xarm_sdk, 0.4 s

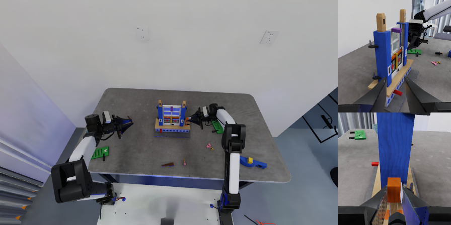R 470 -117 131, -2 97 -25, 100 2 0, 15. L 342 229 243, 49 -86 -14, -87 -49 1, 22. Camera -105 -5 890, 64 3 -77, 5 -100 1
right.set_servo_cartesian([469.6, -117.5, 131.1, 179.7, -75.3, 91.5])
right.set_gripper_position(147)
left.set_servo_cartesian([342.4, 229.2, 243.4, 175.0, -81.7, -55.6])
left.set_gripper_position(214)

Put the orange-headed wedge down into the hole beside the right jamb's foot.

right.set_servo_cartesian([469.7, -118.4, 123.2, 180.8, -74.8, 90.2])
right.set_gripper_position(0)
left.set_servo_cartesian([342.4, 229.1, 243.4, 175.2, -81.6, -55.6])
left.set_gripper_position(223)
